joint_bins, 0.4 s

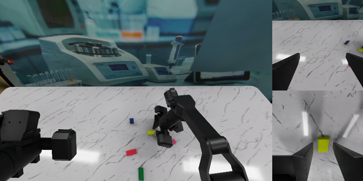R joints 7 143 123 -66 -25 99, 484 -91 17, 1 43 -90, -100 2 0, 36. L joints -1 70 74 -45 0 0, 352 220 276, 75 -1 -66, -1 -100 0, 86. Camera 182 -11 619, 69 1 -72, 1 -100 -1

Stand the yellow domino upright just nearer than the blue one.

128 127 124 132 128 128 80 128 128 128 128 128 128 255
